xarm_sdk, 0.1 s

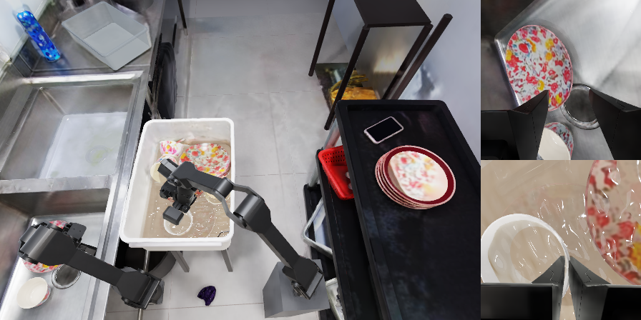R 277 157 -27, -12 24 -96, 87 -44 -22, 1. L 182 596 -112, 24 47 -85, -25 -82 -52, 44. Camera -102 -40 920, 52 -2 -85, -5 -100 -1
right.set_servo_cartesian([277.3, 157.1, -27.5, -167.4, -8.7, 61.0])
right.set_gripper_position(12)
left.set_servo_cartesian([182.2, 596.0, -112.4, -148.6, -4.5, -20.0])
left.set_gripper_position(436)

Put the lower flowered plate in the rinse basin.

right.set_servo_cartesian([279.7, 170.1, -29.6, -167.8, -9.8, 61.0])
right.set_gripper_position(0)
left.set_servo_cartesian([188.1, 592.9, -97.3, -149.2, -5.9, -18.5])
